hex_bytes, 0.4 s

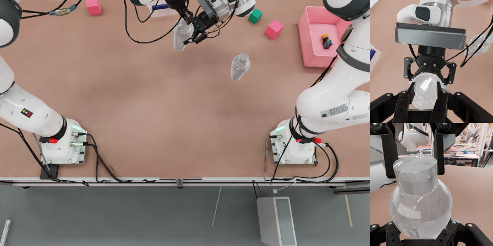R -7 837 704, -84 34 -42, -45 1 90, 74. L 13 737 715, 30 94 19, 56 -1 -83, 43. Camera 1035, 1 94 33, 100 -1 0

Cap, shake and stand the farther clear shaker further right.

80B8077FD7F880A805A018028038067F8802802350
